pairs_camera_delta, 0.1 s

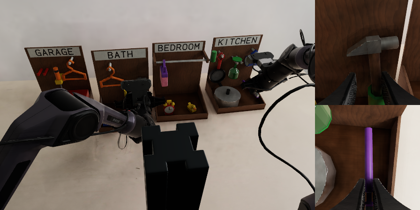R 355 -55 865, -12 34 93, 97 -16 19, 8. L -65 -45 824, -11 -49 86, 99 -8 8, 29. Camera 579, 0 -76 -65

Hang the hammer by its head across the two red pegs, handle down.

R: position x=+0 y=+0 z=+0 rotation rx=+0.0 ry=+0.0 rz=+0.1 grip=-8 | L: position x=+6 y=-2 z=+7 rotation rx=-0.3 ry=+1.0 rz=+1.4 grip=-1
